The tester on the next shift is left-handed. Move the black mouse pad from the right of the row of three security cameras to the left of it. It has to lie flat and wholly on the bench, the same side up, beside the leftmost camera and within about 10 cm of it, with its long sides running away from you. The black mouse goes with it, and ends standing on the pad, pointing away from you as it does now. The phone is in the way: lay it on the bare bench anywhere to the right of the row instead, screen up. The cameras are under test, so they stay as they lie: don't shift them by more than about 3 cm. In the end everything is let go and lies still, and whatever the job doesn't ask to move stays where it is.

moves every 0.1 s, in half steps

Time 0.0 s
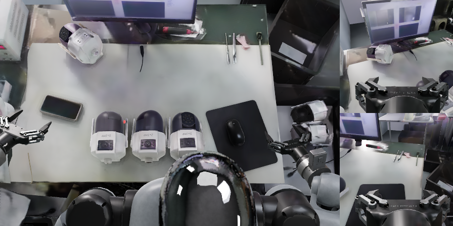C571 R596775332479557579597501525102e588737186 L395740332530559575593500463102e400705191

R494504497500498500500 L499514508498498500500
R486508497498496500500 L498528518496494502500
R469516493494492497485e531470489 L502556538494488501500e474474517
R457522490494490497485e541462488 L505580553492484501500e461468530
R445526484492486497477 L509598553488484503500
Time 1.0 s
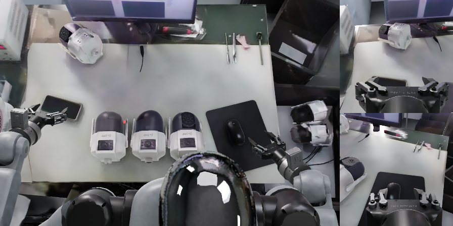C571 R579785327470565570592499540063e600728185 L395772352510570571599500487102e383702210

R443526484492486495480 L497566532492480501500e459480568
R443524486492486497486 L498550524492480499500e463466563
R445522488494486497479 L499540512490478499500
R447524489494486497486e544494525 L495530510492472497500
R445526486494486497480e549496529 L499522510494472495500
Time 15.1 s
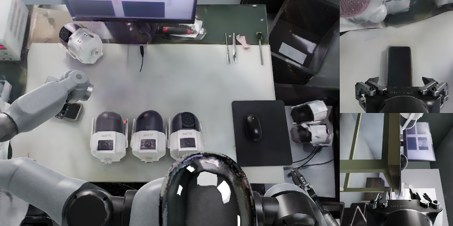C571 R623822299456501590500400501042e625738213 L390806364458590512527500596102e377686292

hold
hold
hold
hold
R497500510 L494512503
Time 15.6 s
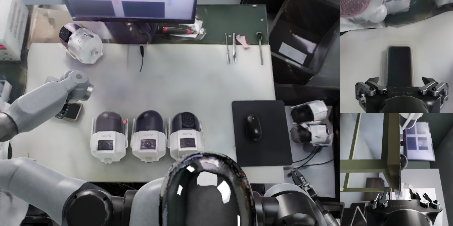C571 R623822300456501590500400501042e624738213 L389806364458590512527500596102e377687293

R492500517 L485522505500502504500
R487496529502500500495 L475540508501502506500
R482496538504500500495 L471552509501500508500
R481494544504500500493 L471550505499500506500
R481494544502500500495 L481542506
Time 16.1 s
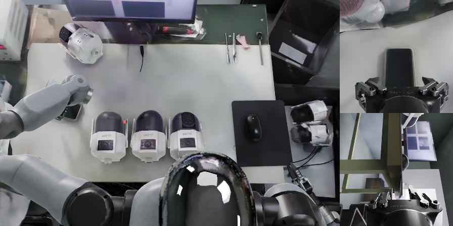C571 R619822307456501590500400501036e624739213 L384816366454588513528500596102e380690297

R484494539502500500494e488510497 L486534503
R484494535e486512497 L492530501
R491496527 L496520502
R492496517 L500512504
R497498508502500500468 L502506504500500500470
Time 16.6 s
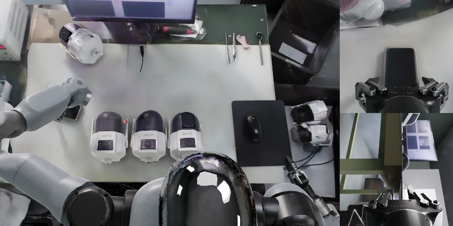C571 R617822313456500590500400500027e622741213 L381821366454588513528501596099e381692298

R498498504502500500468 L504504502500500500470
R500498502500500500479 L504502500500500500477
L504500500500500500488
L504500500500500500488
L504502500500500500488
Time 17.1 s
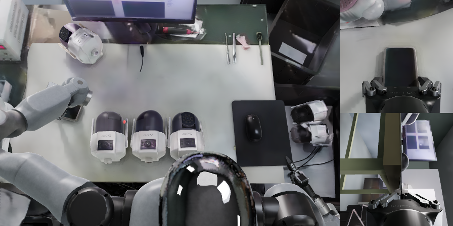C571 R617821314456499590500400499002e622741213 L382821366453588513527501596084e381692299

hold
R500492500 L502492500
R500486500 L502482500
R500464500 L502466502
R502446504 L498454504
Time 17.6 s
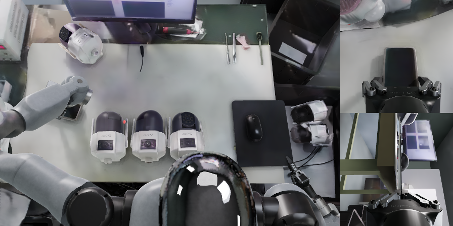C571 R617818313456501590500400501002e624737211 L382817366453588512527501596084e380691297

R507426511 L498450504
R510416517 L500452504
R519404530 L500460504
R524398541 L500468504e490498479
R529394547 L498482502e493504485
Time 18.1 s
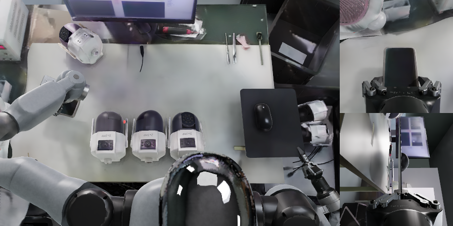C571 R622797320457501590500400501002e631722206 L382808366453588512527501596084e378688293

R529396549 L500494502
R529400547
R529398547
R528408543e534430518
R524418539e532434521
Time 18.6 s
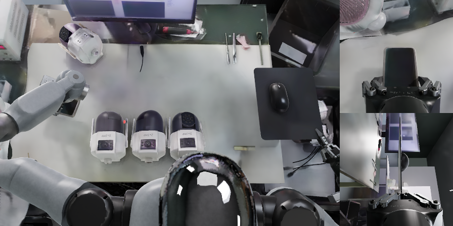C571 R630774331457500590500400500002e638707208 L382808366453588513527501596084e377688293

R513446525
R506464517
R503482508
R502490504e507486509
R500494502e507488509
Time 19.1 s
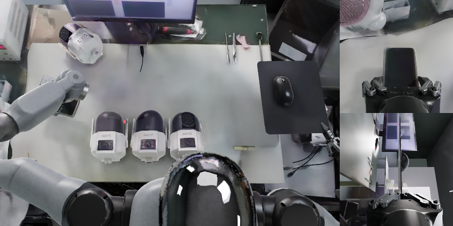C571 R632769334456500590500400500002e640701210 L382808366453588513527501596084e377688293

R498496502
R500496502
R500496502
R502496502
R500496502
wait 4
L511496509500506500490
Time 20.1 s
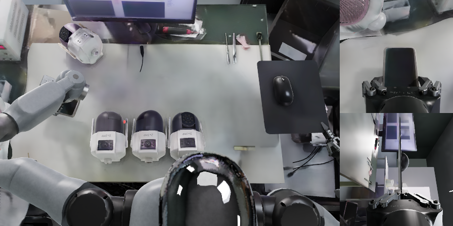C571 R632768334456500590500400500002e641700210 L382808366453588513528501596084e378688293

L524492521500512500490
L556480546502524500490
L580472564502534500490
L598470566500540498490
L602472563500542498490
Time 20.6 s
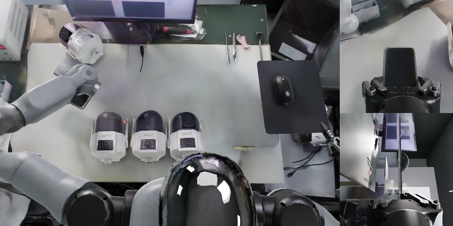C571 R632768334456500590500400500002e641700211 L398803378458588524551501586084e381686299

L607478555502544500490
L612482548502546500490
L615488534500548500490
L612492525500548500490
L617496516500548500490
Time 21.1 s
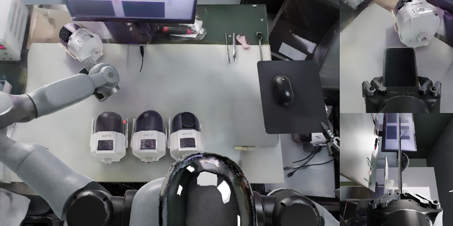C571 R632768334456500590500400500002e641700211 L423799388470587538579500561084e386685307

L620498510500548498490
L622500508500548498490
L620500510500548500490
L622500508500548500490
L620498506500548500490e546480545
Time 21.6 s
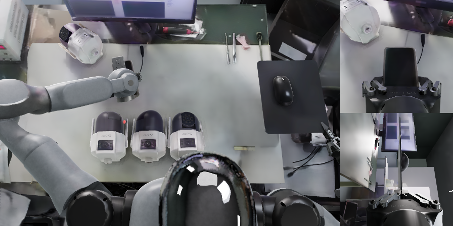C571 R632768334456500590500400500002e641700211 L456799390491587548598500518084e395683317

L618500502500546500490e550480545
L618498504500544500490
L619500500500538500490
L618500502500534500490
L625502499500534500490
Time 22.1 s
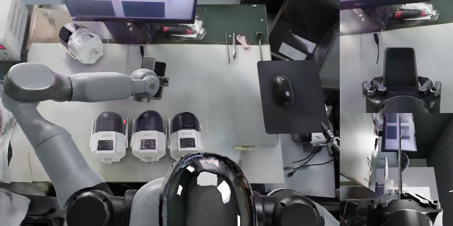C571 R632768334456500590500400500002e641700211 L487799390509588547598500482084e409681328

L621504496500534500490
L621502494500534500490
L621502496500534500490e579492536
L623502496500534500490e583492535
L619500498502534500490
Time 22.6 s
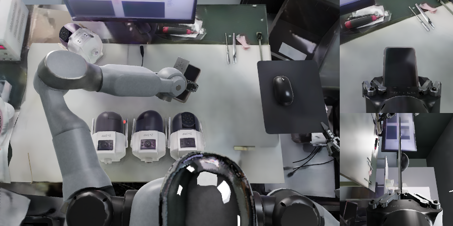C571 R632768334456500590500400500002e641700211 L518800388523588542588500452084e428681337

L617502494502534500490
L620508486500536500490
L611512475500530500490
L604514470500524498490
L595520455500518498490
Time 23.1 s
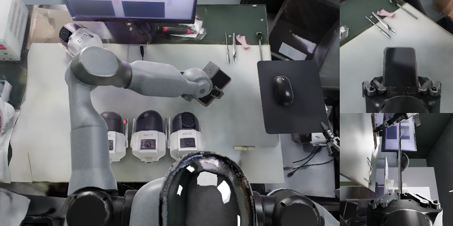C571 R632768334456500590500400500002e641700211 L546802382534587535572500431084e446684342

L588524449500512500490
L580526442500510500490
L577528437498510500490
L567536436498510500490
L563542438500510500490e545550495
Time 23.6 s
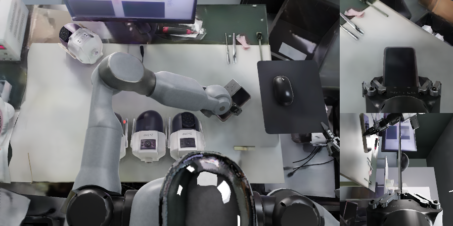C571 R632768334456500590500400500002e641700211 L565810367537588532565500424084e461691342

L537544455500506500490e529550495
L519544468
L506540484
L504538484
L501524490
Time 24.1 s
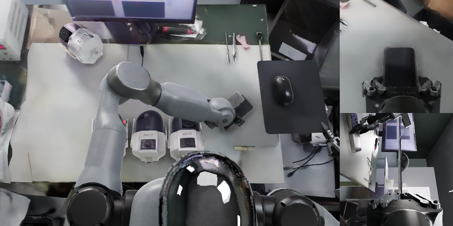C571 R632768334456500590500400500002e641700211 L568820360537588531564500423084e464702341

L503514494
L502506498500500500519
L502504498500500500519
L502502498500500500515
L500504498500500500505
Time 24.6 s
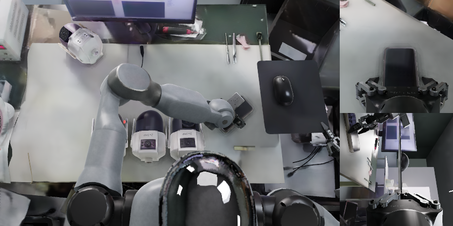C571 R632768334456500590500400500002e641700211 L568821360537588531564500423101e464703341

L500502496
L500502496
hold
L500484498
L500466500
L495434508
L489418511e477434510
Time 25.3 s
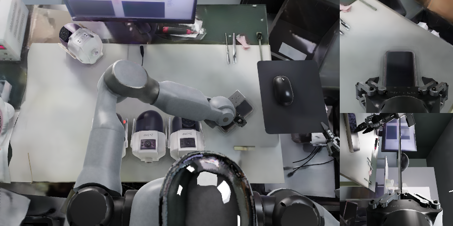C571 R632768334456500590500400500002e641700211 L567813361537588531564500423101e460698342

L476408518507498495500e457432508
L466408521511496489500
L443418526516492484500
L435422528520492480500
L423430528520490480500
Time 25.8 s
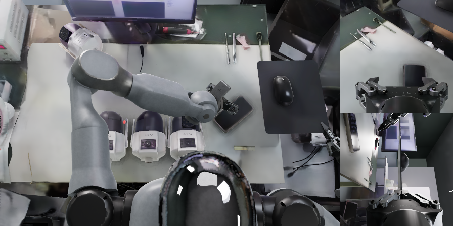C571 R632768334456500590500400500002e641700211 L555791369545577545569501428101e442686341

L423432528520490478500
L423432530520490478500
L423432530520490480500e415464469
L427434531520490480500e425464468
L429436529520490480500
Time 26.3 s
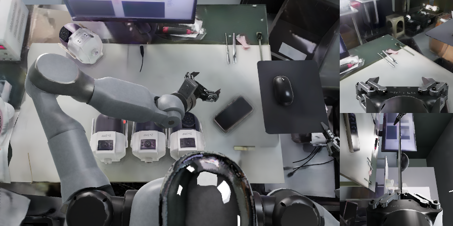C571 R632768334456500590500400500002e641700211 L536774379553557563576500435101e420680334

L444456518513492487500
L465472512509494491500
L485484505505498494500
L492496501
hold
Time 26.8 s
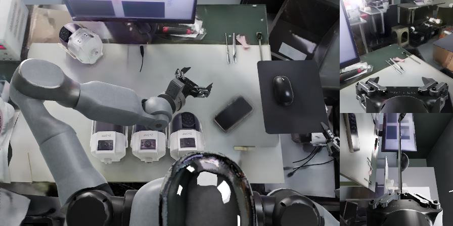C571 R632768334456500590500400500002e641700211 L530769381554550568578499438101e412679330

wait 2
L498498502e498498498
L489494509504500502500e492496495
L478488518508500503500e483494490
L469480525512502503500e476492483
L461476530514502503500e468490479
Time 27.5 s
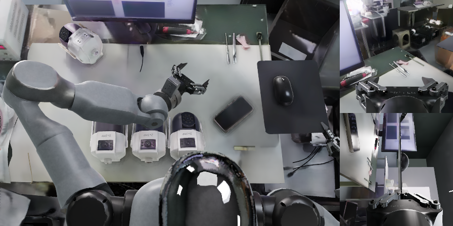C571 R632768334456500590500400500002e641700211 L526765385554547570578505437101e408678328

L450472535518500504500e463490472
L440468536519500506500e457490467
L432464535521502508500e450490459
L426460537523502508500e447490452
L418460536525502511500e445492446
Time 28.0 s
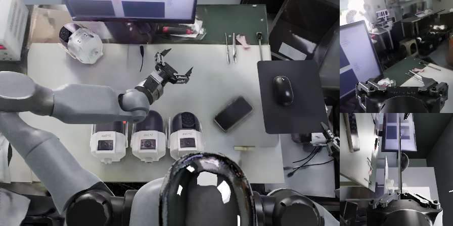C571 R632768334456500590500400500002e641700211 L512757393553537577576520438101e398676319

L412460531527502513500e444494440
L407460527527500515500e442496434
L404462518526500517500e441498426
L402462512526500519500e442502418
L401466504526500519500e445508412
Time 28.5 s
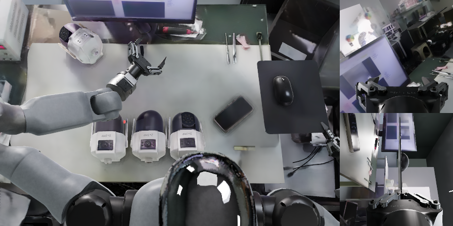C571 R632768334456500590500400500002e641700211 L486745400550522584569548446101e382676299

L402470496524500521500e449512408
L401478490524500523500e454518403
L405482484524498523500e460524401
L408492479522496522500e466532398
L414498471520498524500e472538397
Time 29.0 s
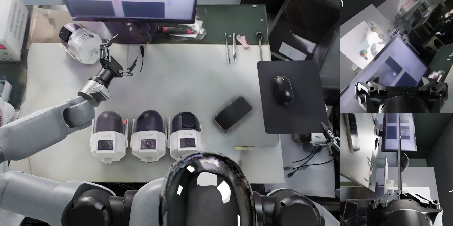C571 R632768334456500590500400500002e641700211 L462740396546514588557572459101e372682274

L419504466520496524500e479544393
L427510464518494524500e488550396
L436518461516494524500e496554399
L444520460516496524500e504560400
L454524461514494522500e512566405
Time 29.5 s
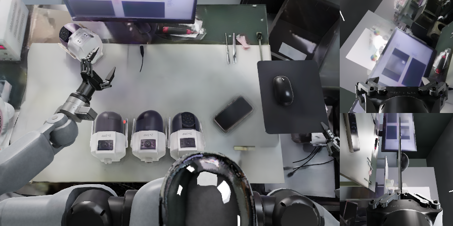C571 R632768334456500590500400500002e641700211 L445743386540509591539588474101e370695249

L460528462512492521500e519568409
L472528463512494521500e527570414
L479528466510494521500e532570423
L485530470510492519500e537570429
L495528471510492517500e543572436
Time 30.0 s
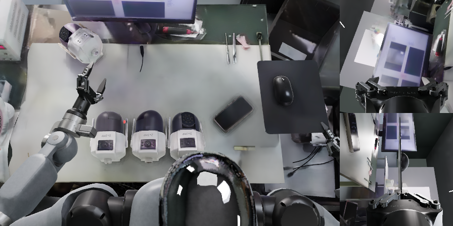C571 R632768334456500590500400500002e641700211 L439751378533506594522597486101e378713229

L500528476509492515500e546570444
L506524481507492513500e549566451
L510520485507494513500e551562457
L515516487507494513500e552560463
L517514490507494511500e551556469
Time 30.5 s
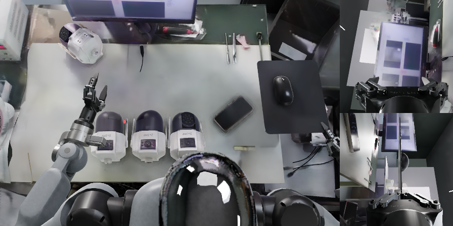C571 R632768334456500590500400500002e641700211 L441756373527504596510599493101e389728218

L519512492507494509500e549550475
L517510496505494509500e546544481
L516506498505494509500e542540484
L516502498505494507500e537534488
L516502500504496504500e533528491
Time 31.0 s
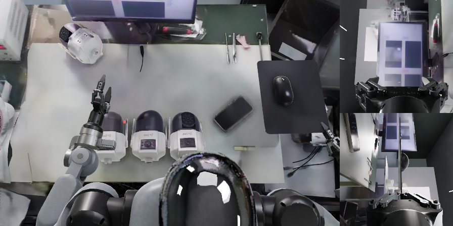C571 R632768334456500590500400500002e641700211 L445758372521501598502600499101e401739212

L514502499e527522493
L510500501502498502500e519516496
L506500501e510510499
Le504504500
hold
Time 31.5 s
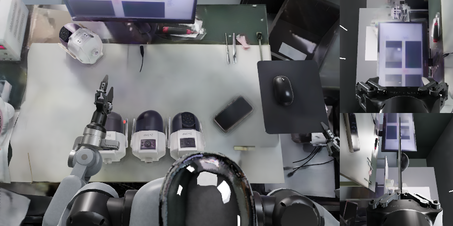C571 R632768334456500590500400500002e641700210 L447758372520500598501600500101e404742212

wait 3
R492500503 L500500500500500500496
R483500506
R460498514 L500500500500500500489
R444496520 L500500500500500500491
R417492530e502498504 L500500500500500500487
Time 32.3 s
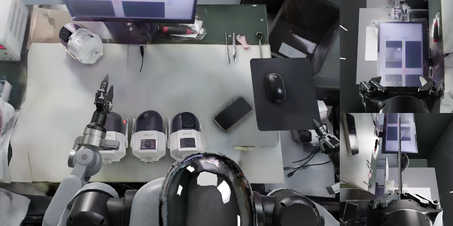C571 R624768337457500590499400500002e641701210 L447758372520500598501600500090e404742212

R400490536e503502506 L500500500500500500491
R385488539 L500500500500500500487
R385486541 L500500500500500500491
R385484543 L500500500500500500487
R383486540 L500500500500500500491
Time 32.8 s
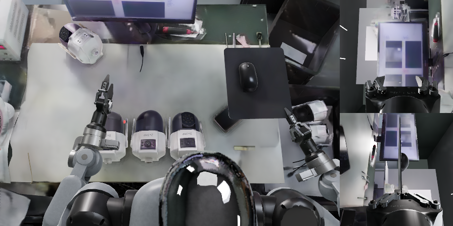C571 R598766348457501590499400500002e642704214 L447758372520500598501600500073e404742212

R383486540 L500500500500500500486
R383484540 L500500500500500500490
R383484540 L500500500500500500492
R383484540
R385482543
